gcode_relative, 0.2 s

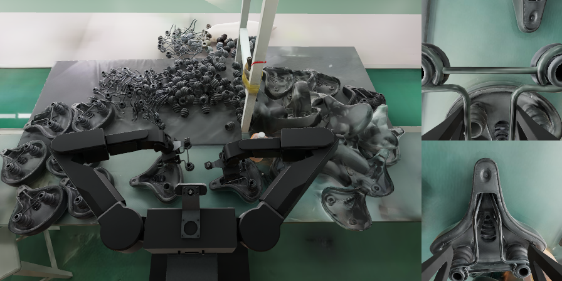R 293 -142 163, 1 2 -100, 98 18 1, 77. L 354 81 176, 0 -39 -92, -99 -12 5, 48. Camera -151 -47 1166, 51 -2 -86, -1 -100 1

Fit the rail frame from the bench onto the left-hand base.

T1 G91 G1 X-5.6 Y17.4 Z-12.5 A0.4 B0.1 C-0.1 S77.9
T2 G91 G1 X-10.4 Y27.0 Z-1.9 A-3.1 B-0.3 C-0.1 S30.2
